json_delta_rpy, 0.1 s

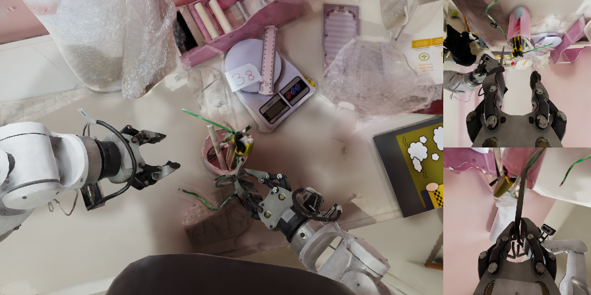R 340 -28 191, 61 71 -36, -79 50 -36, 12. L 352 116 235, 30 -62 -72, 89 45 -1, 49. Camera 188 -3 1013, 23 3 -97, 12 -99 0

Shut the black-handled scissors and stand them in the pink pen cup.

{"right": {"position": {"x": 5.8, "y": 10.0, "z": 6.9}, "rotation": {"roll": 1.6, "pitch": 0.7, "yaw": -3.6}, "grip": 0.00}}
